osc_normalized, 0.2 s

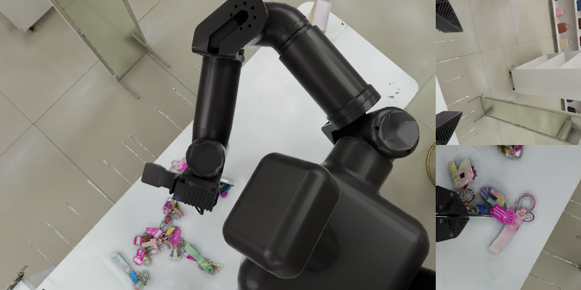R 229 -4 69, 7 -20 -98, 31 -93 21, 3. L 374 438 252, 75 -31 -58, -39 -92 -1, 103. Camera 161 29 1007, 10 -13 -99, -81 -59 0

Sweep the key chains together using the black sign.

[-0.079, 0.167, 0.002, 0.007, -0.002, 0.020, 1.00, 0.000, 0.000, 0.000, 0.000, 0.000, 0.000, -1.00]
